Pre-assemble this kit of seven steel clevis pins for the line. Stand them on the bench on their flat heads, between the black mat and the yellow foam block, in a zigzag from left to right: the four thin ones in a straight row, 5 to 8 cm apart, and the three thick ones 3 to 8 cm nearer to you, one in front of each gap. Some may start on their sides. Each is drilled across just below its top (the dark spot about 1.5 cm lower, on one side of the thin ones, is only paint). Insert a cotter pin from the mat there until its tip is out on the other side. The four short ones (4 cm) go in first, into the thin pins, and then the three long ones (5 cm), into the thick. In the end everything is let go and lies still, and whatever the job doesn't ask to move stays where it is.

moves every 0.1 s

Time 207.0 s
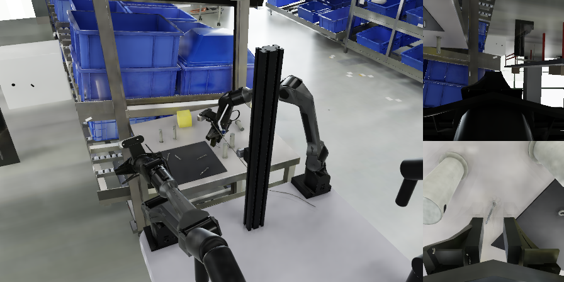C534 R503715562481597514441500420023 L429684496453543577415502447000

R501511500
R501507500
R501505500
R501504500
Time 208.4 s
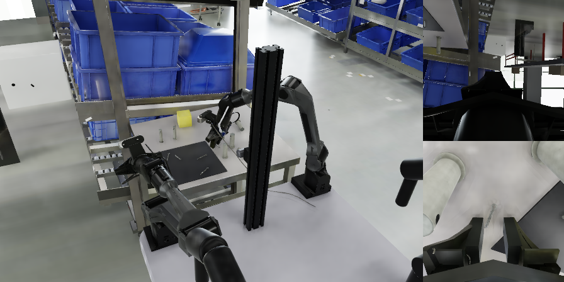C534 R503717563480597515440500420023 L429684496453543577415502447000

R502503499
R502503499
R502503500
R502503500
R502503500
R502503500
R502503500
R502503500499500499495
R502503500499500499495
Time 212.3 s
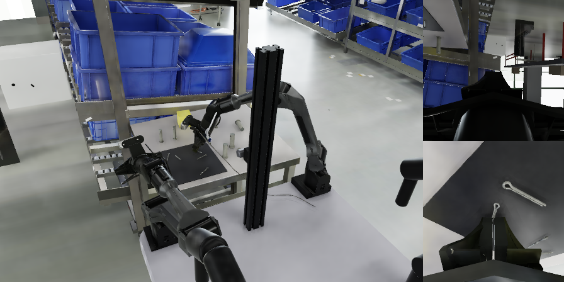C534 R482715552466593513466501406001 L429684496453543577415502447000

R487486500502499506500
R487486500502499506500
R487486500502499505500
R489487500502499505500
R492488501501500504500
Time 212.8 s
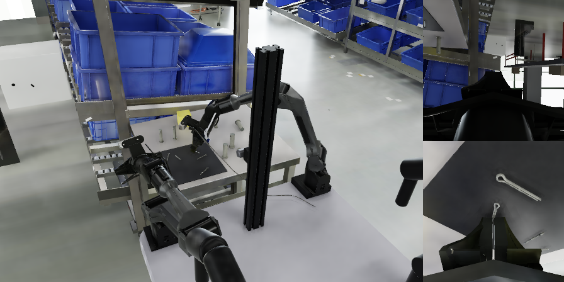C534 R479715551464592513467501405001 L429684496453543577415502447000

R495490502501500503500
R497491502
R499493502
R500494502
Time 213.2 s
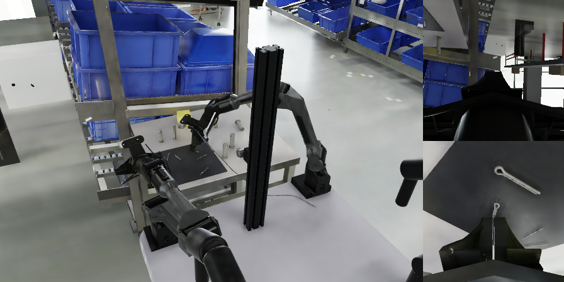C534 R478714551463592514467501405001 L429684496453543577415502447000

R500495501
R500497501
hold
hold
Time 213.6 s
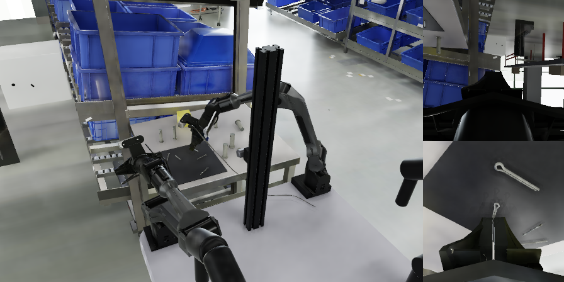C534 R478713551462591514467501405001 L429684496453543577415502447000

hold
R501500501500503500500
R501501502500505500500
R502501502500511501500
R503502502500515501500
R503502500500519501500
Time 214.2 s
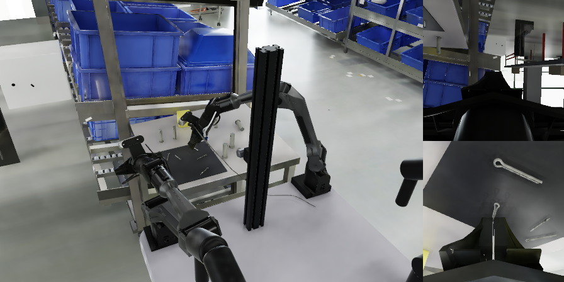C534 R479712553463591519455500411001 L429684496453543577415502447000

R503504499500520501500
R504505499501521500500
R505506500501522500500
R506507500501523499500
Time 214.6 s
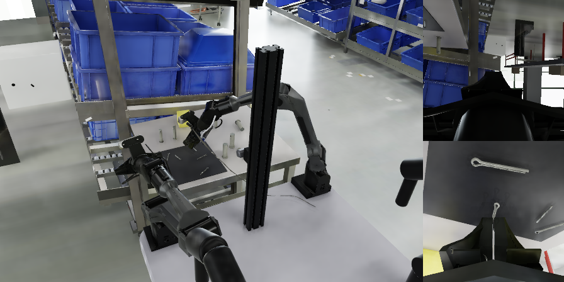C534 R479711552465590527435498424001 L429684496453543577415502447000

R507508501501524499500
R506508502502525498500
R506508503502526498500
R507508504503526497500
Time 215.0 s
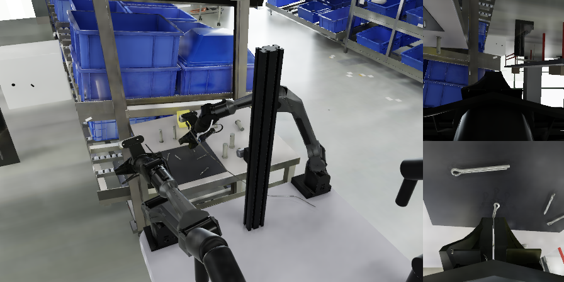C534 R479711552471589535418496443001 L429684496453543577415502447000

R509508504503525497500
R509509504504520496500
R509509505504515495500
R509508505505508495500
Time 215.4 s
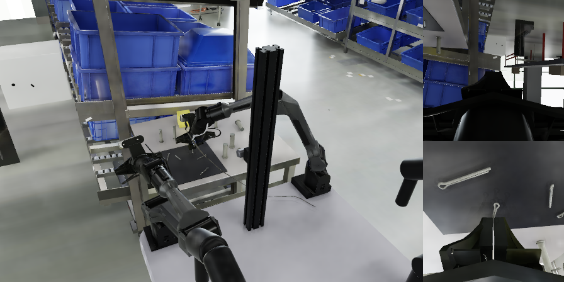C534 R479712552479589541406493466001 L429684496453543577415502447000

R509507506505504494500
R509506505505502494500
R509506505504501494500
R509506505504500494500
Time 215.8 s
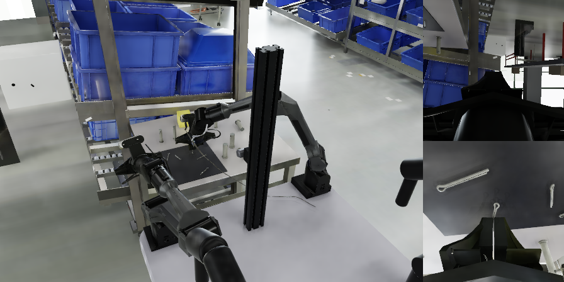C534 R479713552480589542406494468001 L429684496453543577415502447000

R509506505504500494500
R508505504504500495500
R506503503502500496500
R504503502
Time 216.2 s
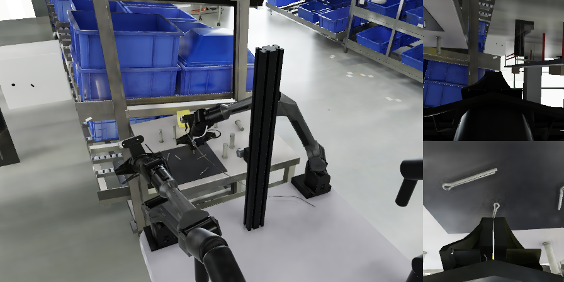C534 R480713553483588545405498467001 L429684496453543577415502447000

R503502501
R502501500
hold
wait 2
R500499500500496500500
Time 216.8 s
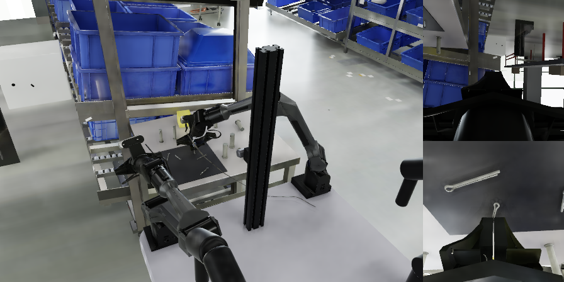C534 R481714553484588545406499467001 L429684496453543577415502447000

R500499500500491499500
R499498499499482499500
R496495499498474500500
R494495499497469501500
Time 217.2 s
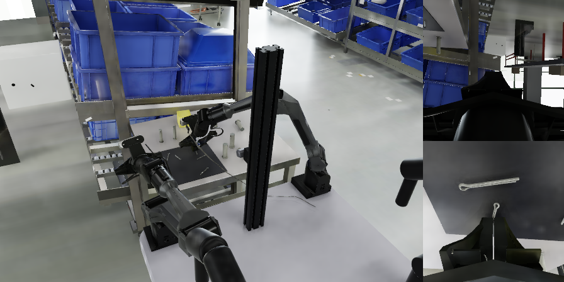C534 R482715553480589540414503449001 L429684496453543577415502447000

R493494498498466501500
R492494497498467502500
R492494496498468503500
R491493496499470504500
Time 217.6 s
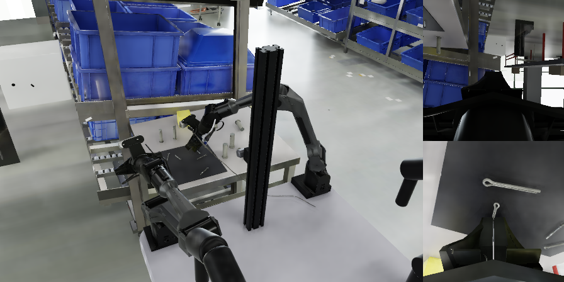C534 R482715553471592527439504421001 L429684496453543577415502447000

R490492497499471505500
R489492497499473505500
R489493498499474505500
R489492498499474506500
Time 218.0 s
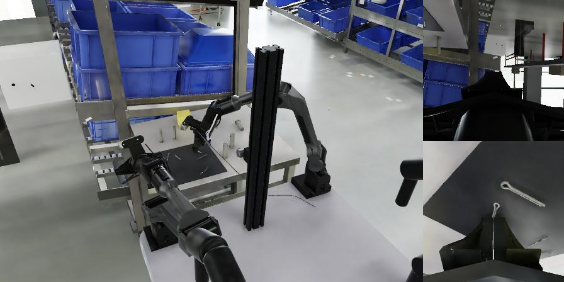C534 R482715552465593515469504405001 L429684496453543577415502447000

R489492498499474506500
R489492498499473506500
R489492498498473506500
R489493497497471506500
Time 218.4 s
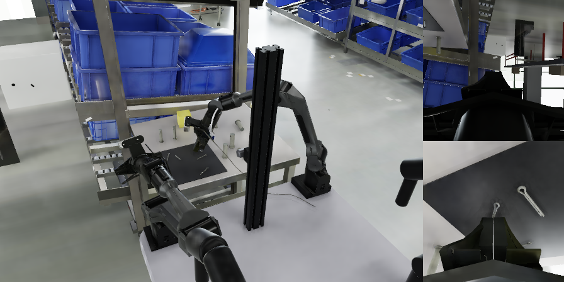C534 R481714551462592502503504400001 L429684496453543577415502447000

R490494496497470506500
R490494495496469507500
R490494494496468507500
R490493493495469507500
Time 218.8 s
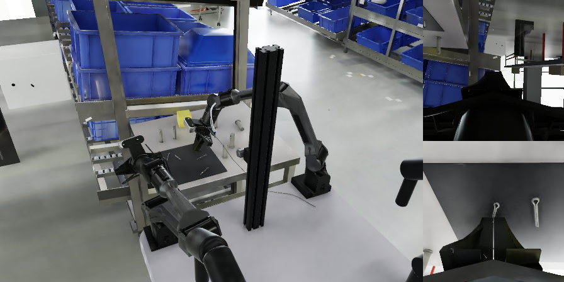C534 R481715551462592489537504407001 L429684496453543577415502447000

R491493492494470506500
R492493491493477506500
R493494491493483506500
R492494491493492506500
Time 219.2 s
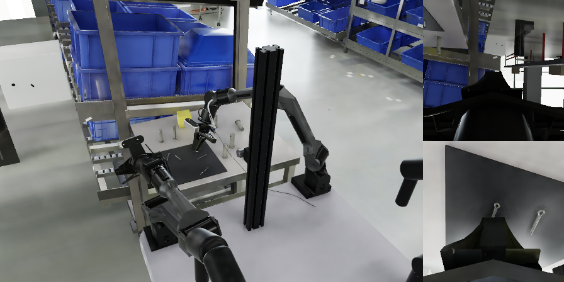C534 R481715551466591476565504424000 L429684496453543577415502447000

R491494491493498505500
R491493491493502505500
R491493492493503504500
R491493492493503504500
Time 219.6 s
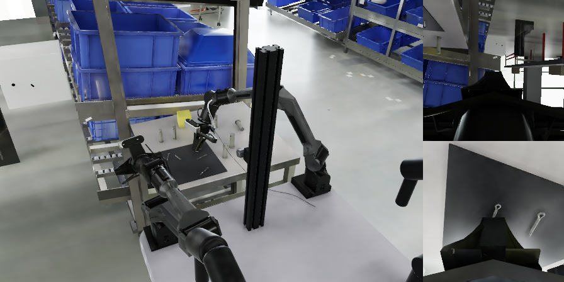C534 R481715551467591476567505426000 L429684496453543577415502447000

R491493492492503504500
R492493492493503504500
R494494494495502503500
R496496496497501502500
